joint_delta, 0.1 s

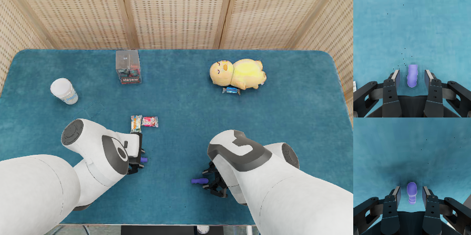R joints 28 10 -20 -154 68 143 -9, 350 -141 28, -6 50 -86, -100 0 8, 37. L joints -20 15 2 -145 -57 157 80, 422 97 27, 0 -34 -94, -100 1 0, 42. Camera 255 -50 858, 36 2 -93, 1 -100 -2

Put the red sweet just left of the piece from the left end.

R502499497499495504505504 L500498502499501494499499
